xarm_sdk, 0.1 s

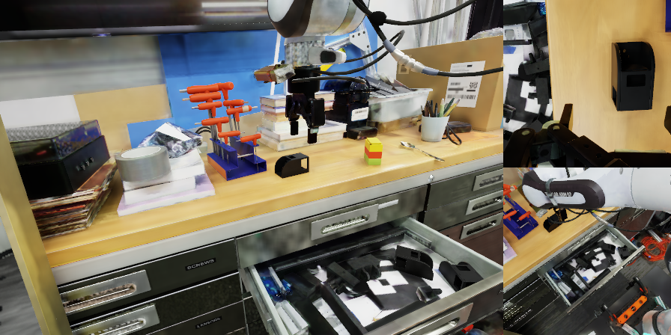R 631 106 441, 2 3 -100, 100 2 2, 88. Camera 89 381 598, 91 -23 -35, -27 -96 -8
arm.set_servo_cartesian([631.3, 105.6, 440.6, 179.1, -1.5, 91.1])
arm.set_gripper_position(850)

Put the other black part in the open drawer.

arm.set_servo_cartesian([669.2, 119.0, 432.5, 180.3, -0.3, 86.3])
arm.set_gripper_position(847)
